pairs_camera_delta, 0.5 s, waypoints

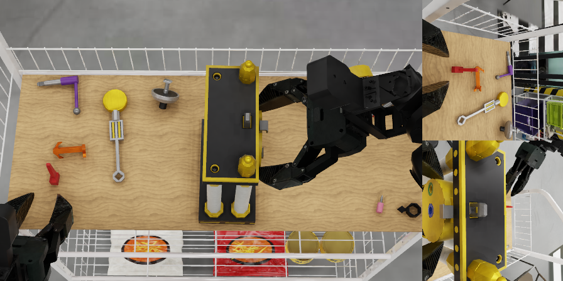R 48 2 927, -78 20 60, 4 -93 36, 82. L -249 89 1001, 5 -52 85, 100 6 -3, 36. Camera 1025, 0 -35 -94

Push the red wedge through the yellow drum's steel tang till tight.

R: position x=+0 y=+0 z=+0 grip=-41 | L: position x=+3 y=-25 z=+42 rotation rx=+0.5 ry=-0.6 rz=+0.7 grip=+1
